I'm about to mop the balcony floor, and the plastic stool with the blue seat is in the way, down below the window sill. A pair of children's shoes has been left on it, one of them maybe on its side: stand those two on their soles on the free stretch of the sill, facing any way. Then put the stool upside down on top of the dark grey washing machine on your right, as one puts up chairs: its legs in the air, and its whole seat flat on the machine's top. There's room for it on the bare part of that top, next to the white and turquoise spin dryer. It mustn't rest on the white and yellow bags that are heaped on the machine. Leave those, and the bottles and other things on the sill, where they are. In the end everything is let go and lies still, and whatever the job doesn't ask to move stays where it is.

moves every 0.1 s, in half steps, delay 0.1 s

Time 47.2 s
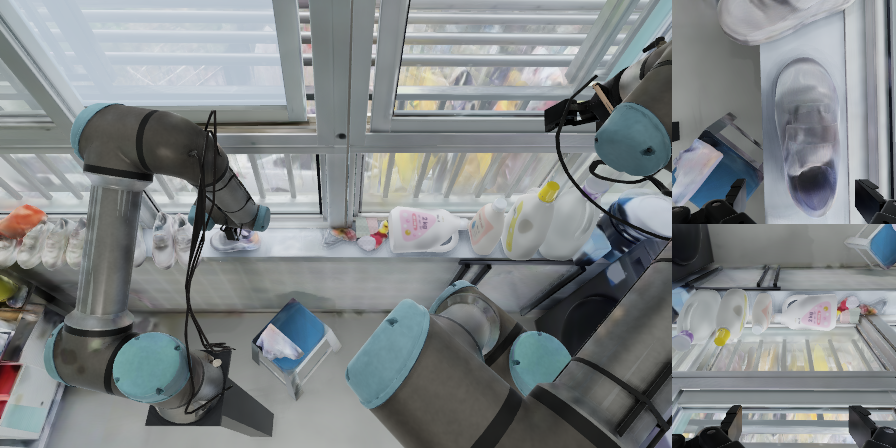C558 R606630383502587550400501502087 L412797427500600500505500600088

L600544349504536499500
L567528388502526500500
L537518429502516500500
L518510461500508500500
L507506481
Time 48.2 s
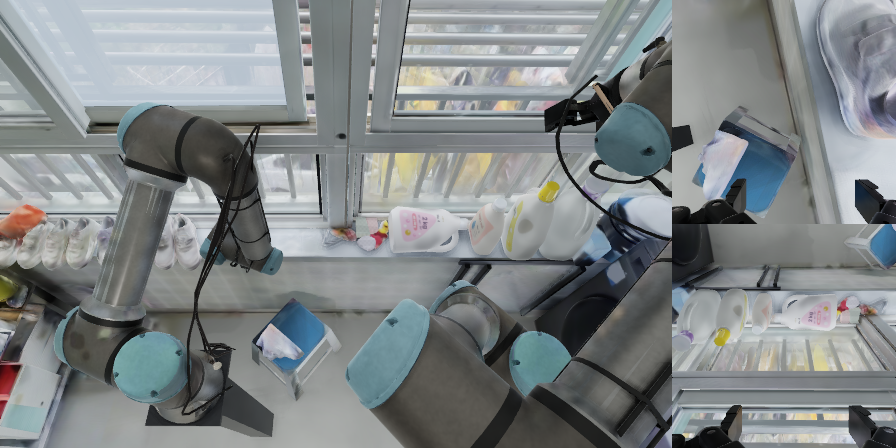C558 R606630383502587550400501502087 L426803407501600502521498598088

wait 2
L506508501500502500500
L528532496500506500500
L558568485500512500500
L594612469500520500500
L625658444500526500500
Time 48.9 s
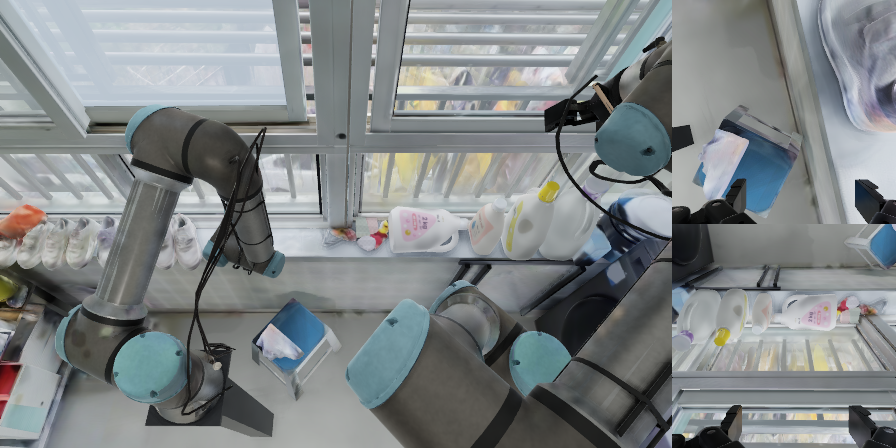C558 R606630383502587550400501502087 L429807405500600501524498597088

L644698414500532500500
L615662423500526500500
L613682397498530500500
L603698368498534500500
L578660389498528500500
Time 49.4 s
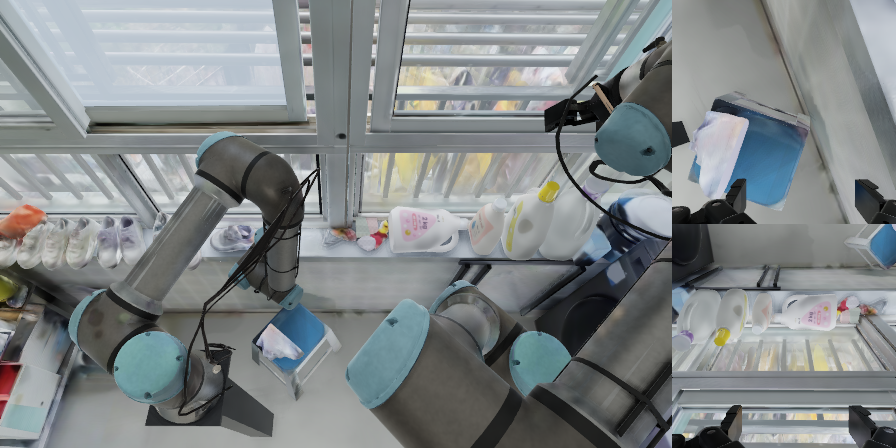C558 R606630383502587550400501502087 L447833395501600501537499593088

L569676361498530500500
L548684343498532500500
L528692321500536500500
L516650356500528500500
L496640357500528500500
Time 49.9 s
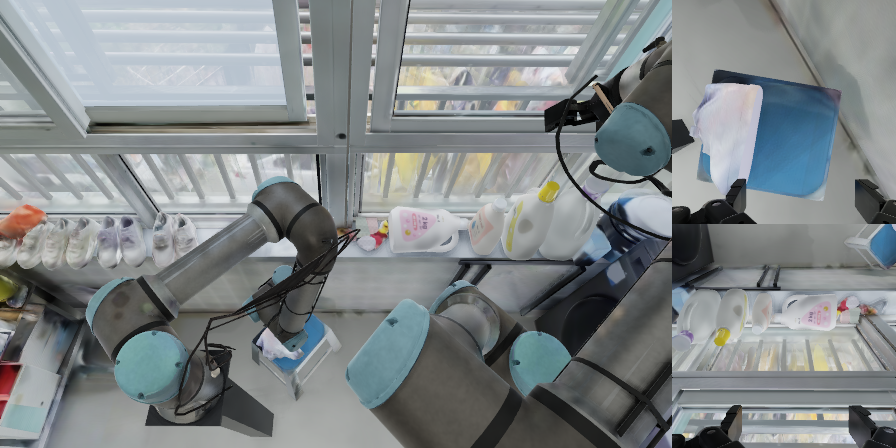C558 R606630383502587550400501502087 L457860373500600500552500585088

L479624368500526502500
L471608381500524502500
L471586405500518502500
L478556437500512500500
L486532464500508500500
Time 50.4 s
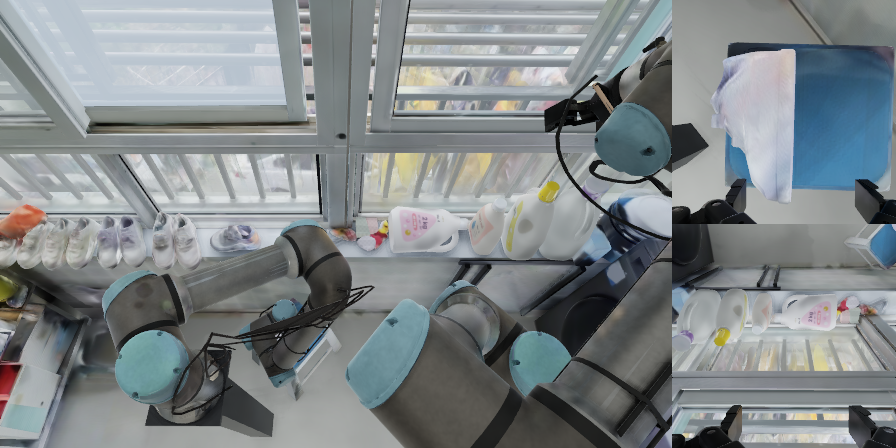C558 R606630383502587550400501502087 L455878354499600500563501578088

L493516481
L497508492
L500504498
hold
hold
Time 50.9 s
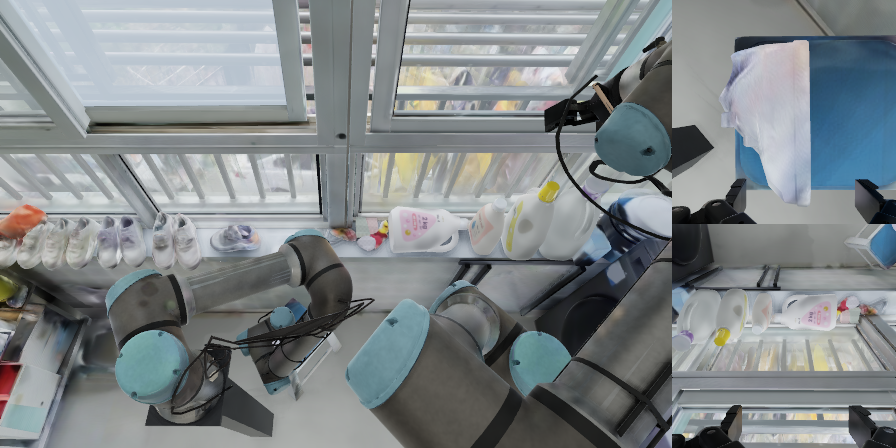C558 R606630383502587550400501502087 L453881350499600500565501576088

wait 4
L501510496
L501522494
L500532490
L498542486
L498546484
L498548484
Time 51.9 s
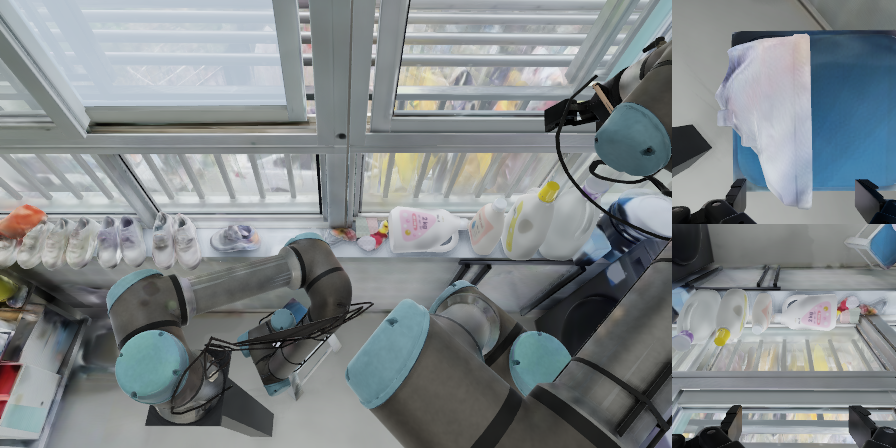C558 R606630383502587550400501502087 L453885350500600500565500576088

L498540486
L498542490
L497542492
L497546494
L497548496
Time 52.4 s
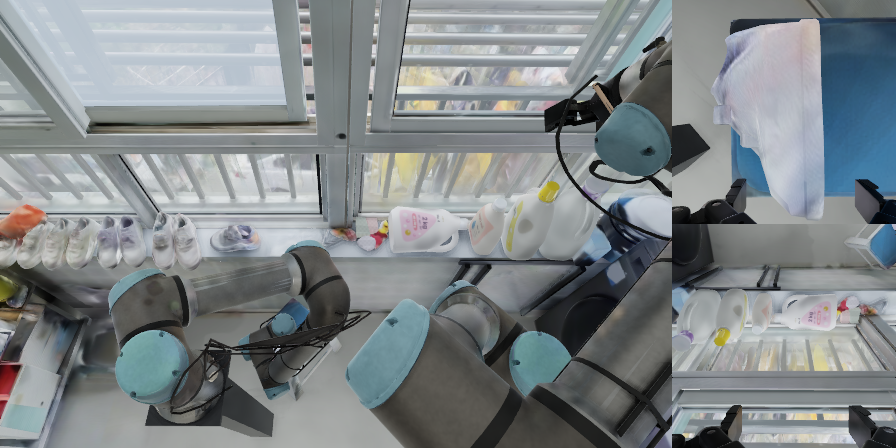C558 R606630383502587550400501502087 L453891348500600500565500576088

L498548498
L498548498
L500542498
L498532498500498500460
L498520498500498500460
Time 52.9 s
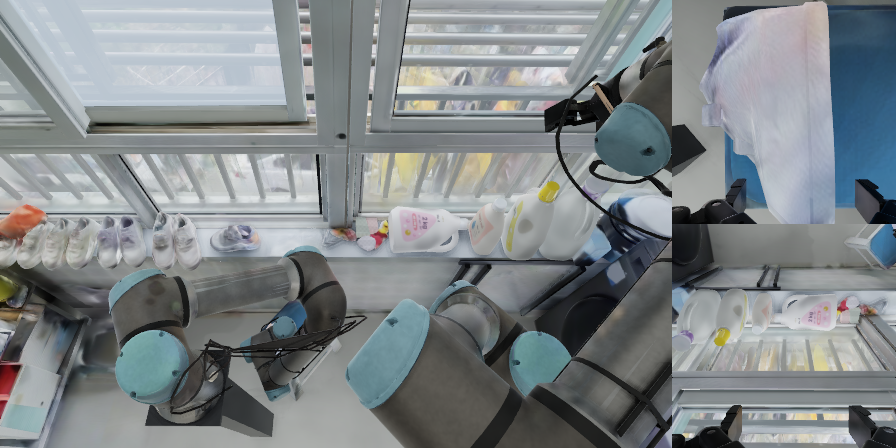C558 R606630383502587550400501502087 L453898348500600500565500576088

L498512498500498500460
L498506498
L500504498500500500460
L500502498500500500460
L500500498500500500460
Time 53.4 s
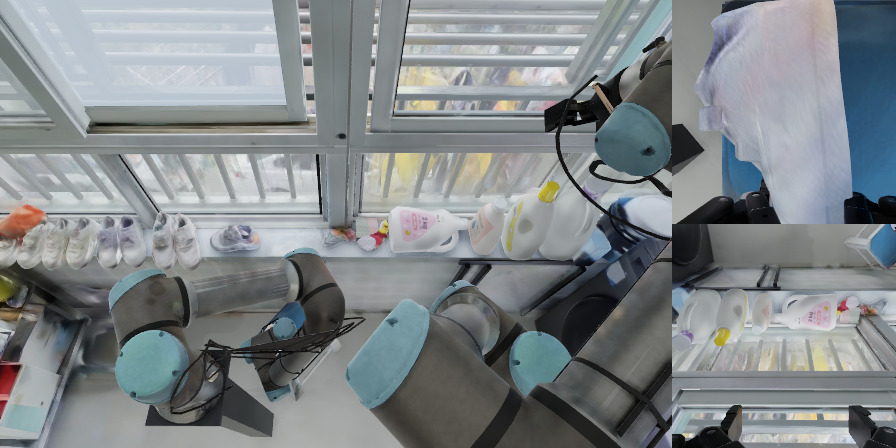C558 R606630383502587550400501502087 L453900348500600500564500577047

L500500498500500500460
L498500498500500502460
L498500498500500502460
L498500498500500500460
hold
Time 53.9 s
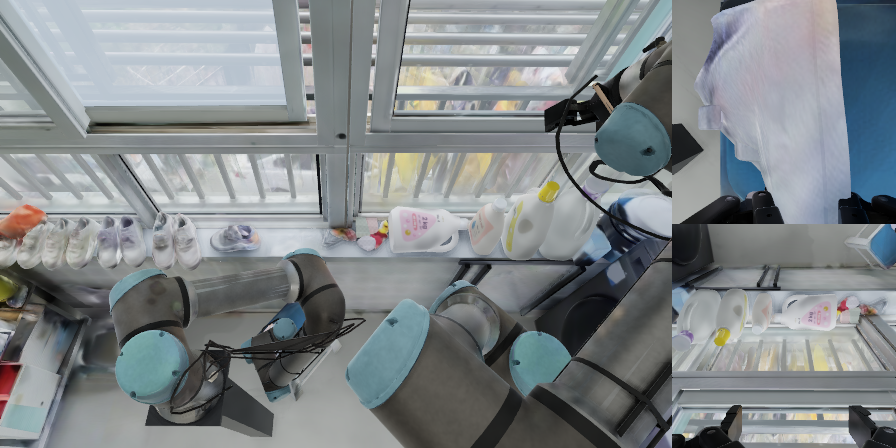C558 R606630383502587550400501502087 L454900348500600500564500577040

hold
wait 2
L498488500
L498476500
L498464500
L505454503
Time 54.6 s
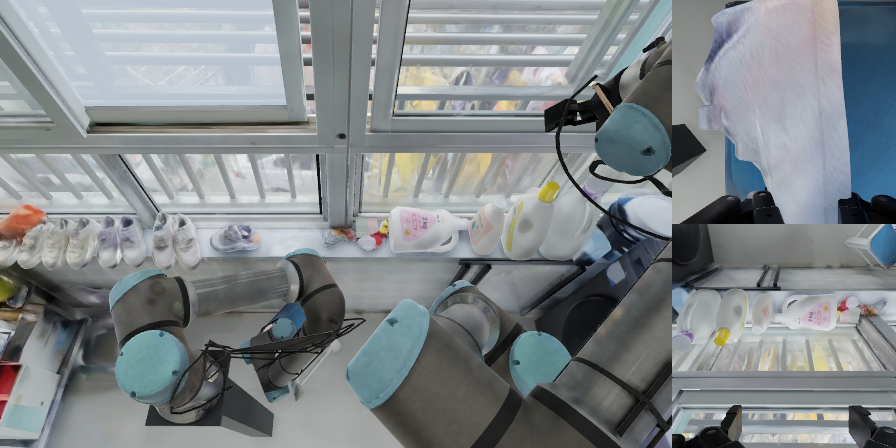C558 R606630383502587550400501502087 L452899347500600500564500577040

L507450505
L507448505
L507448505
L507454505
L507466505
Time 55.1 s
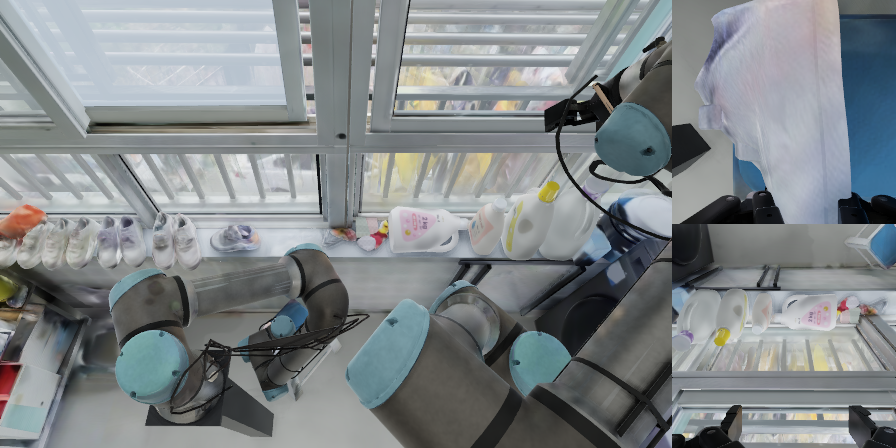C558 R606630383502587550400501502087 L452892347500600500564500577040

L507476505
L507486503
L507492503
L507494503
L507496503
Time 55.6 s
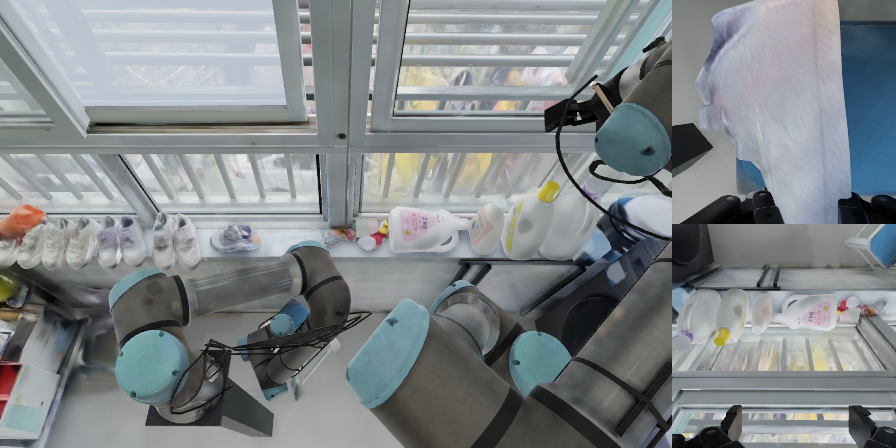C558 R606630383502587550400501502087 L452889347500600500564500577040

L507498503
L505498503
L503500504
hold
hold
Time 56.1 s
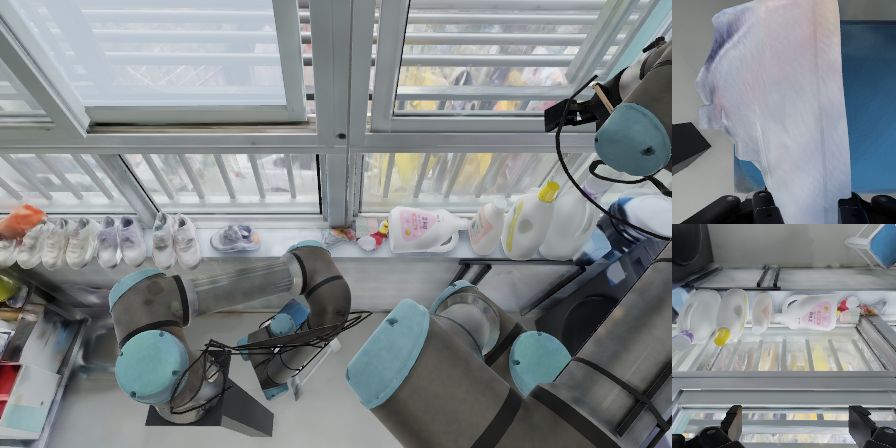C558 R606630383502587550400501502087 L453889348500600500564500577040

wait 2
L499500504501500504490
L496494515502502512490
L491484532505504521490
L484468551509506533490
L474448569515510546490
L467424584519514558490
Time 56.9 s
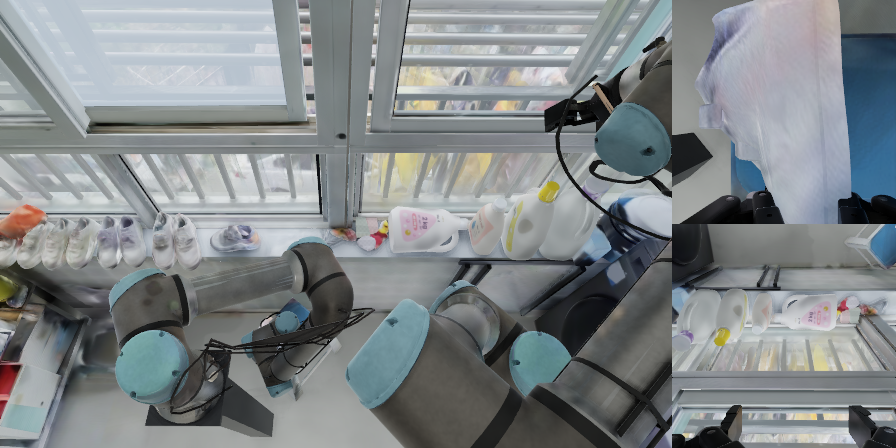C558 R606630383502587550400501502087 L452887351492600502565503576040

L463398597522518565490
L460372606525522571490
L461348609526526575490
L463328611526530575490
L468316606524532573490
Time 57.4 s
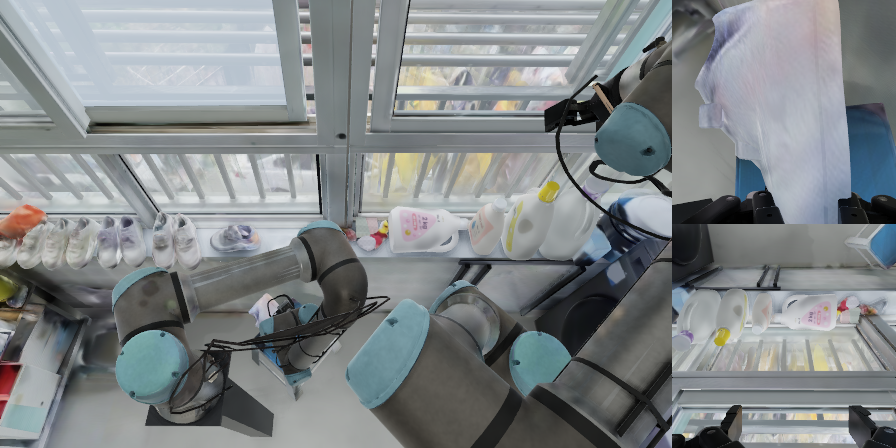C558 R606630383502587550400501502087 L447872366461591516568517571040

L475314599523532567490
L483324586520530560490
L489348571516526550490
L494384552512520537490
L497424533508514523490
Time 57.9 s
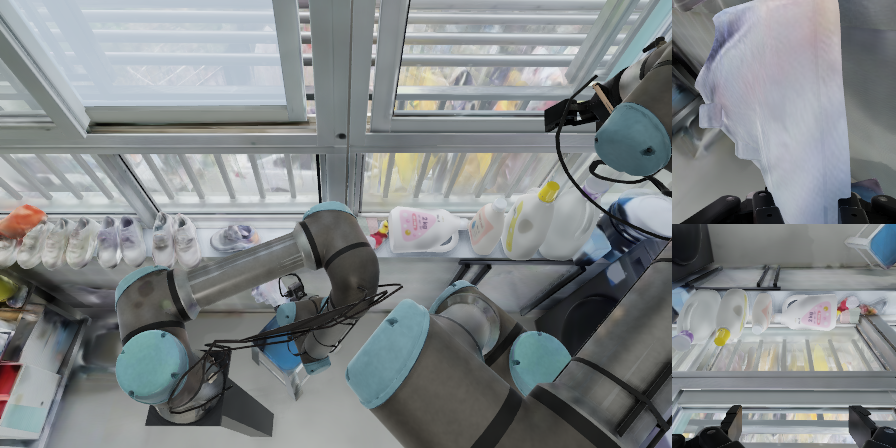C558 R606630383502587550400501502087 L443846380437571533570533563040

L499456518504508514490
L499476508501504508490
L500488502
L500494500
hold
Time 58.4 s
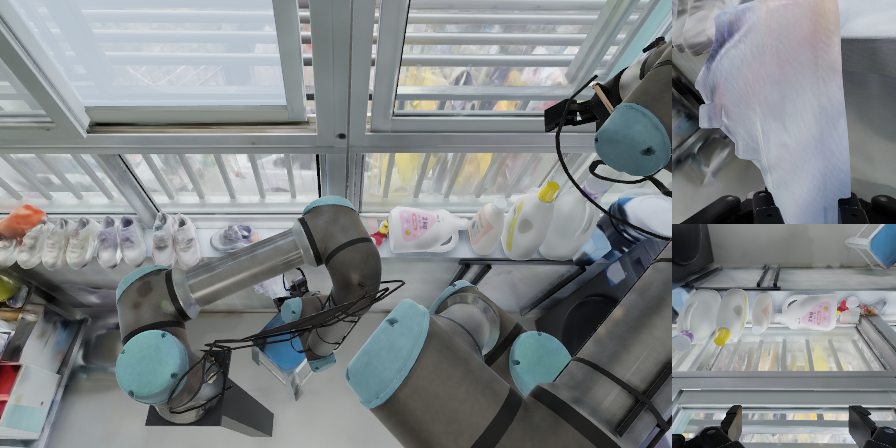C558 R606630383502587550400501502087 L443839384433565537570537561040

hold
hold
L497496505499504504490
L491486518494512515490
L484468539489524530490
L478448564478536550490
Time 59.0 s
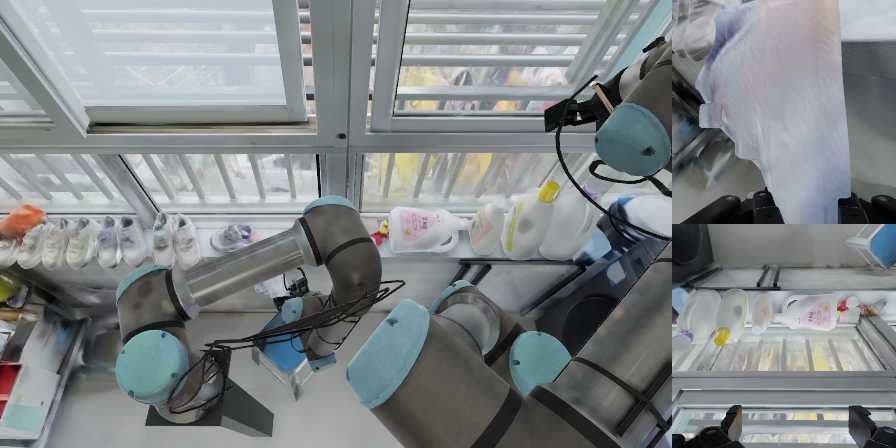C558 R606630383502587550400501502087 L443838384432563538570540559040

L474428589469546570490
L474408607459554585490
L481394621449560597490
L490386627444560604490
L500386628439558603490
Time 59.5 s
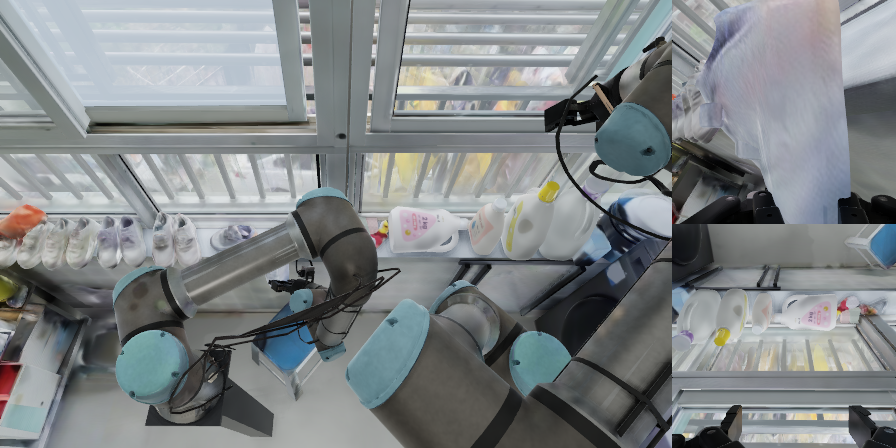C558 R606630383502587550400501502087 L439827397423543547561572533040

L509394618440552597490
L514410603446542583490
L514432579459530563490
L510456553472520543490
L507474531484512525490
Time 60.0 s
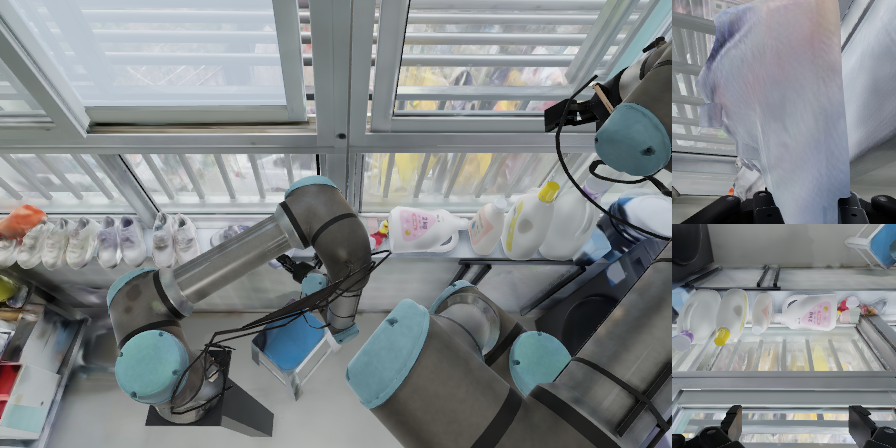C558 R606630383502587550400501502087 L440812413421521558523597497040

L503488518492506513490
L502494510497502505490
L501498504
hold
hold
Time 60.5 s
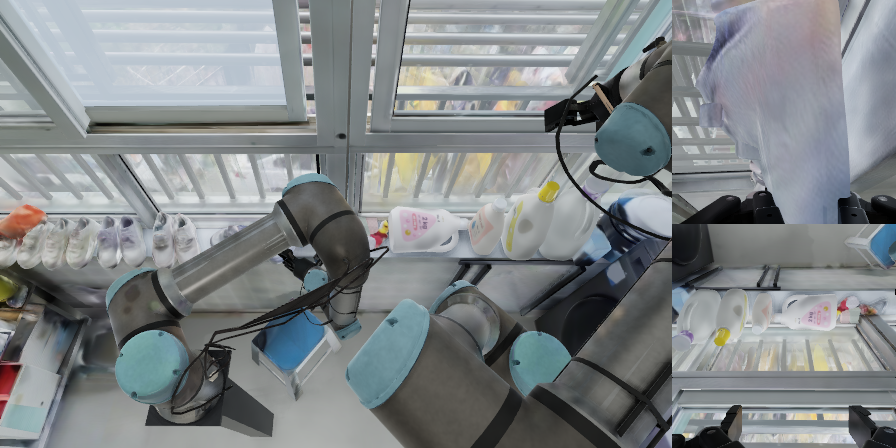C558 R606630383502587550400501502087 L440810416422518560515598491040

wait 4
L500512500
L500524500
L500536500
L496546499
L496550499
L496552499
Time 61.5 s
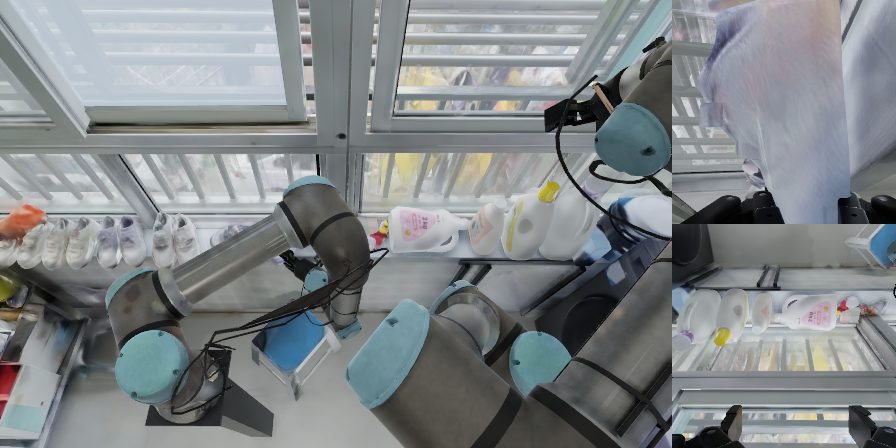C558 R606630383502587550400501502087 L441813417422518560516598491040

L496540499
L496528499500500502540
L496516499500500502540
L496510499500500502540
L496506499500500502540
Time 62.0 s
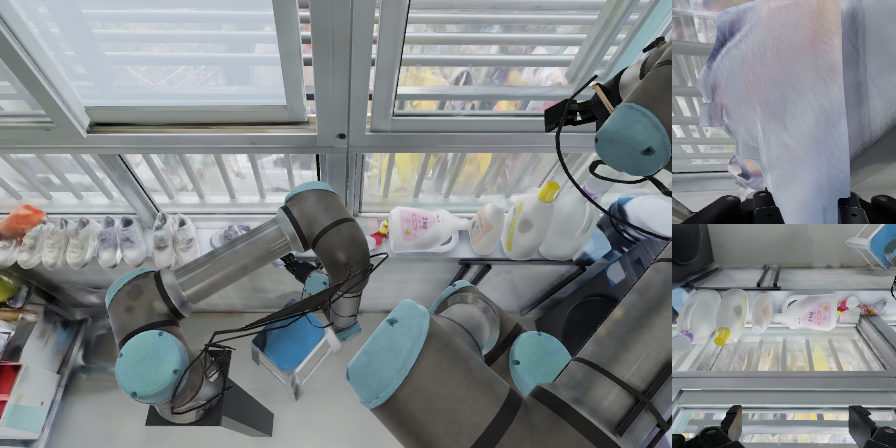C558 R606630383502587550400501502087 L441818417422518560516598491043

L497504496498500502540
L497502496498502502526
L498502498498502500510
L500500498500502500508
hold
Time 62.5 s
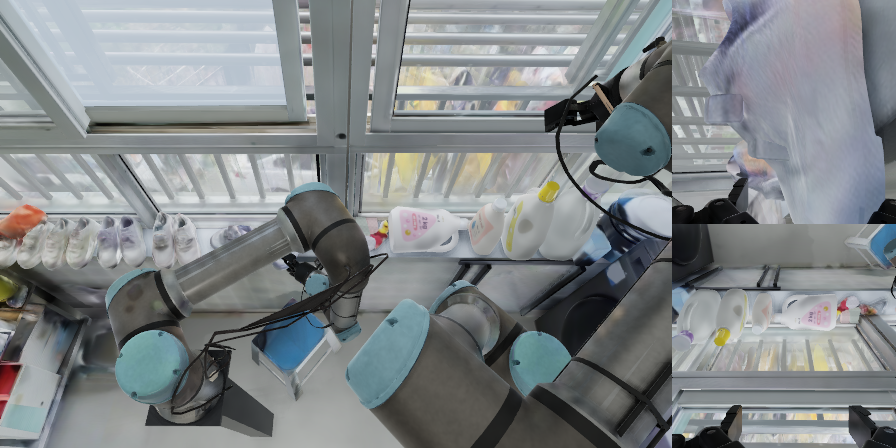C558 R606630383502587550400501502087 L440819417422518560515598491086

hold
hold
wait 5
L502508500
L506514497
L512514488
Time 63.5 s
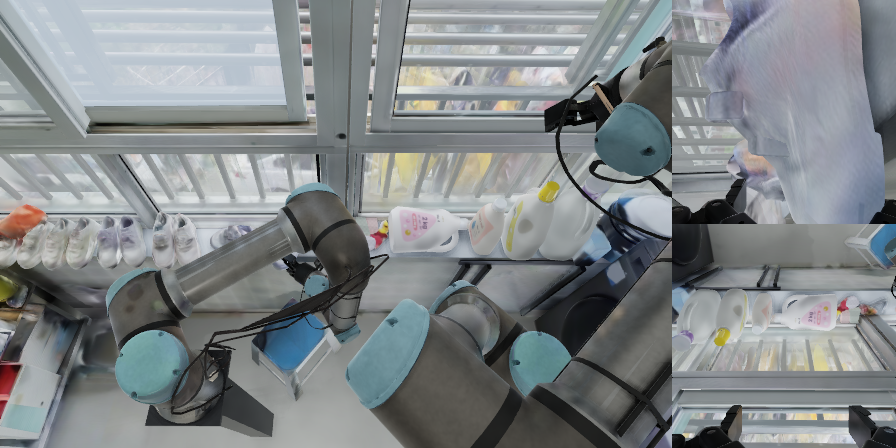C558 R606630383502587550400501502087 L440819416422518560516598491087

L519512479
L526508472
L529506467
L531504465
L533502464
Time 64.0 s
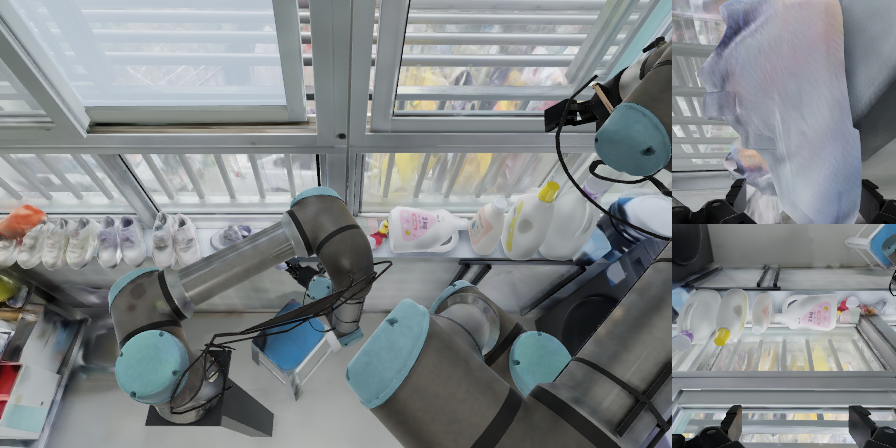C558 R606630383502587550400501502087 L443820413422518560516598491087

L533502464
L533502464
L526500474
L522492474
L520482475
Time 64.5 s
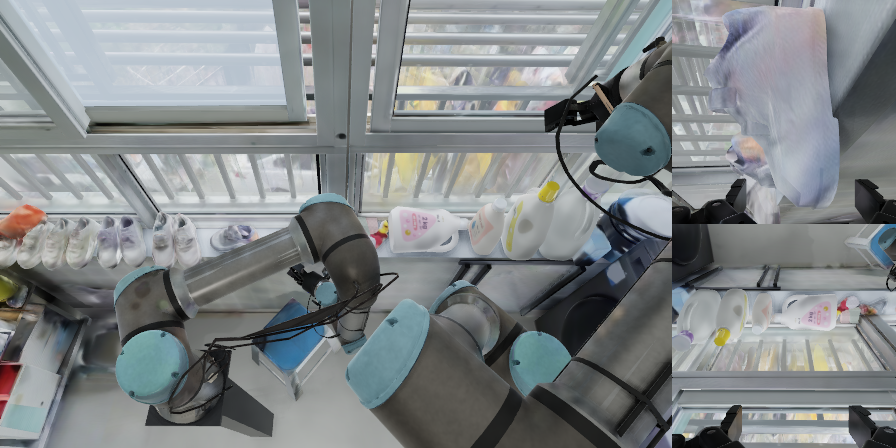C558 R606630383502587550400501502087 L448820408422518560515598491087

L518472475
L518466473
L516464471
L516462471
L516462471
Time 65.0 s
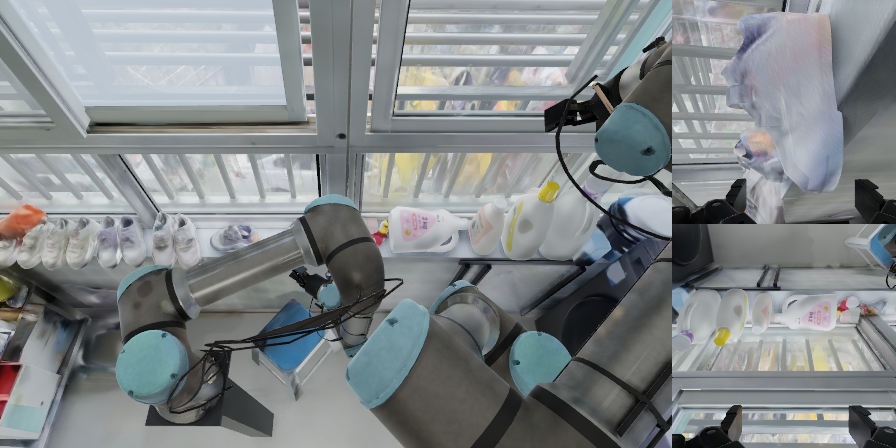C558 R606630383502587550400501502087 L450817404422518560515598491087

L516464473
L513472480
L508482487
L505488493
L503494495
